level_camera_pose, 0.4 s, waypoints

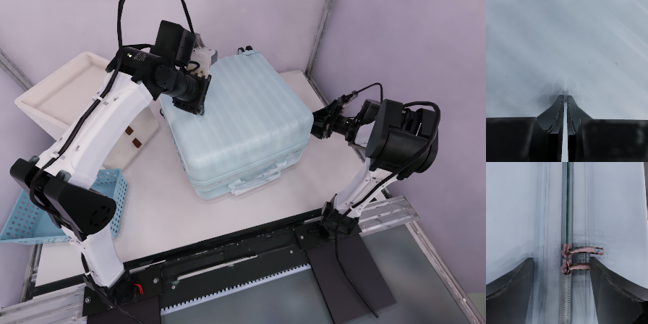R 221 583 533, -81 12 58, 24 96 14, 53. L -117 455 462, 27 77 58, 90 0 -43, 0. Camera 720, 0 85 53, 100 0 0
R555646383419512558524596514053 L471614365527577558590500457000

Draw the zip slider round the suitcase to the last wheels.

R555647384419513558524596512041 L469620362524583551590500457000
